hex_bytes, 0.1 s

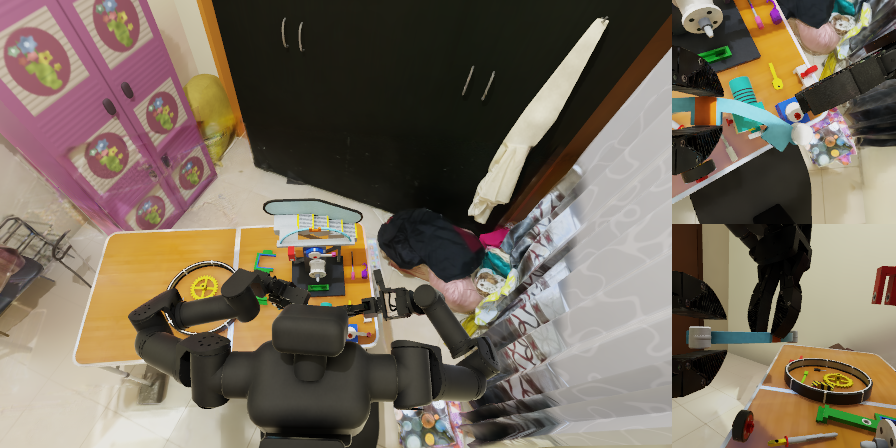R 9 1249 402, -98 20 -9, 19 98 12, 30. L -98 1257 431, 41 91 0, -39 17 -91, 29. Camera 1521, 2 85 52, 100 -2 0

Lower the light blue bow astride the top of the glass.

7FF7FF7F8800800800B627FB80A7FD800800800FFF
